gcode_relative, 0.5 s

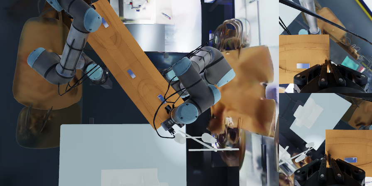R -305 -184 654, -13 -9 -99, 78 60 -16, 9. L 297 280 652, 13 8 -99, 78 61 15, 9. Camera -221 70 1548, 5 -8 -100, 1 -100 8

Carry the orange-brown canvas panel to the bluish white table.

T1 G91 G1 X-28.5 Y-2.8 Z-6.9 A0.0 B0.0 C-1.5 S0.1
T2 G91 G1 X-19.6 Y-15.5 Z-7.3 A0.3 B-0.1 C-0.9 S0.1
